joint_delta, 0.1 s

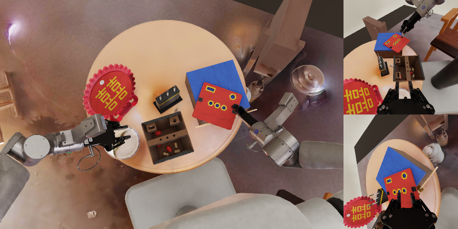R joints -8 66 -54 -115 128 -39 -19, 308 -271 163, 66 6 -75, -68 -39 -63, 25. L joints -59 60 97 -93 -41 -9 -43, 342 100 270, -5 -82 -58, -100 6 0, 23. Camera 141 28 1176, 22 -8 -97, -35 -94 0

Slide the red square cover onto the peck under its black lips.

R397466518527512432662499 L500500500500500500500501
